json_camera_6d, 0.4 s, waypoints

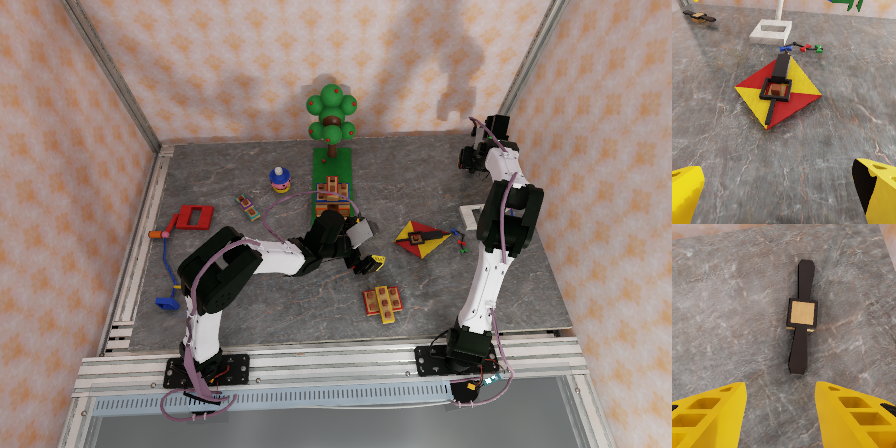R 426 -192 1145, 10 -6 99, 99 11 -10, 44. L 101 54 993, 85 -2 53, 33 81 -48, 92. Camera 956, 0 -52 -85
{"right": {"position": [0.426, -0.192, 1.145], "rotation": [0.104, -0.992, -0.075, 0.989, 0.111, -0.097], "gripper": 0.044}, "left": {"position": [0.101, 0.054, 0.993], "rotation": [0.419, -0.583, -0.696, 0.325, 0.812, -0.485], "gripper": 0.092}}

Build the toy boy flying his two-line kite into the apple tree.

{"right": {"position": [0.447, -0.203, 1.157], "rotation": [0.196, -0.969, -0.148, 0.969, 0.215, -0.124], "gripper": 0.044}, "left": {"position": [0.101, 0.054, 0.993], "rotation": [0.418, -0.582, -0.697, 0.325, 0.813, -0.484], "gripper": 0.093}}
